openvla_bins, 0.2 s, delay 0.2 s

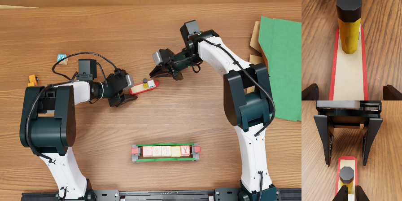R 9 -89 878, -85 37 37, -29 -92 27, 5. L -69 -37 928, 79 -4 61, 29 90 -32, 58. Camera 882, -1 -33 -94

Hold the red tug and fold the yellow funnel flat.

128 129 128 128 128 128 13 128 128 128 128 128 128 153
